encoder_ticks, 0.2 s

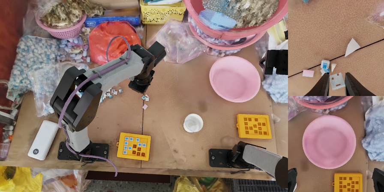R joints -13 75 91 -79 -6 -11, 276 -342 300, 46 0 -89, 1 -100 0, 90. L joints -39 109 79 -60 0 -104, 271 80 69, 0 1 -100, 91 -42 0, 17. Camera -30 53 842, 32 2 -95, 5 -100 0
1904,2904,3084,1146,1979,1918,90,1600,3292,2945,1370,2044,859,17

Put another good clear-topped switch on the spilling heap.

1904,2904,3084,1146,1979,1918,90,1603,3292,2948,1359,2048,863,12
